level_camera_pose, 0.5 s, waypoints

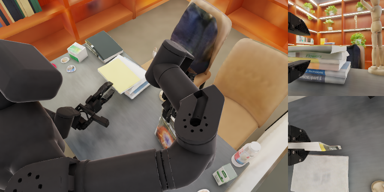R 105 753 397, -7 98 -18, 86 15 48, 14. L -171 877 641, 59 1 81, 0 100 -1, 59. Camera 981, 0 83 55, 100 0 0
R526688349493598482586515548014 L457719410559501581500600499059

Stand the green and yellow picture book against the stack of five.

R526688349493598482586515548000 L462720418558502582499600499060
